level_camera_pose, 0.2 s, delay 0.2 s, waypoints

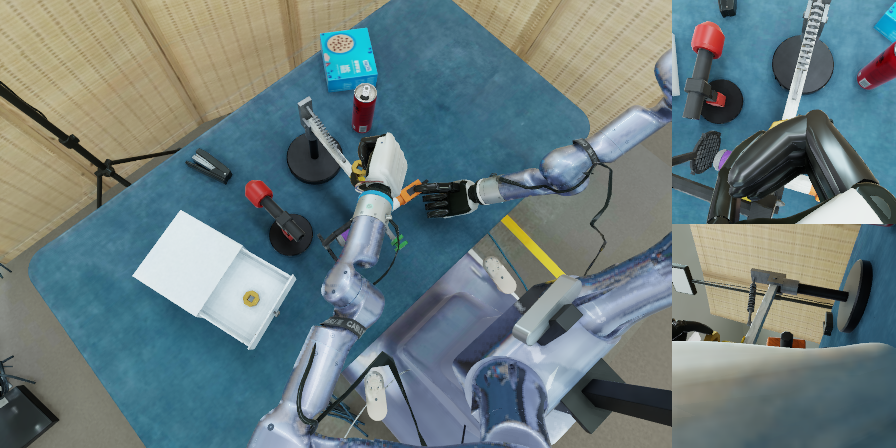R 183 811 334, -91 -17 37, -9 97 21, 30, tips -23 94 113, -43 117 139, -31 76 72, -48 78 65, -63 79 55. L 49 676 325, -35 89 28, 63 0 78, 33, tips 10 93 116, 31 119 140, 29 79 84, 44 75 72, 59 76 62. Camera 920, 0 96 30, 100 0 0
R546703333409483537491597521030t500500500i500500500m500500500r500500500l500500500 L512669331465589528563500578033t500500500i500500500m500500500r500500500l500500500

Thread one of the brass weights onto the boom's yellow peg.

R546703333409483537491597521000t500500501i500499500 L512670331466589531563497578000i500499500
